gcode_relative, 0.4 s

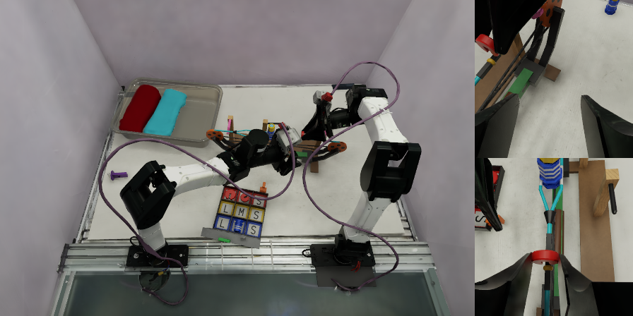R 360 -193 198, 8 92 -39, 99 -13 -10, 25. L 279 -148 191, 35 -90 -25, -93 -36 0, 59. Camera -172 23 944, 51 2 -86, 0 -100 -2

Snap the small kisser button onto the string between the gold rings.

T1 G91 G1 X1.0 Y0.0 Z-9.4 A0.3 B-0.2 C-0.3 S0.0
T2 G91 G1 X0.0 Y0.0 Z0.0 A0.0 B0.0 C0.0 S60.4
